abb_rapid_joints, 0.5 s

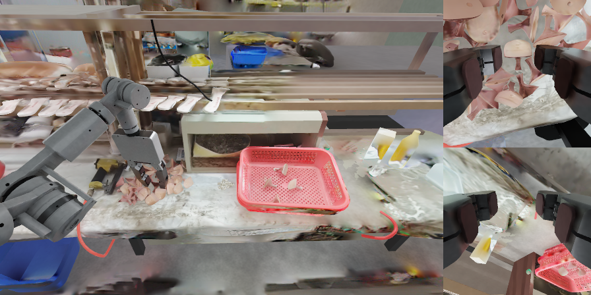R joints 155 -28 81 94 67 -127 -25, 420 -773 220, 37 -2 -93, -50 84 -21, 74. L joints -151 -94 125 -56 -30 103 -21, 689 283 29, 10 -6 -99, -24 -97 3, 66. Torso joints 169. Base. Camera 56 3 701, 80 0 -60, 0 -100 1
T_ROB_R: MoveAbsJ [155.5,-27.9,80.8,94.3,66.9,-127.1,-25.4], vmax, fine, tool0;
T_ROB_R: g_MoveTo 73.5;
T_ROB_L: MoveAbsJ [-150.6,-94.1,125.0,-56.0,-30.1,102.8,-21.2], vmax, fine, tool0;
T_ROB_L: g_MoveTo 65.7;
Set_torso [169.2];
Set_base [0.0,0.0,0.0];

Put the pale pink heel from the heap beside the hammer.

T_ROB_R: g_MoveTo 73.4;
T_ROB_L: MoveAbsJ [-150.6,-94.2,125.0,-55.7,-30.1,102.7,-21.1], vmax, fine, tool0;
T_ROB_L: g_MoveTo 45.5;
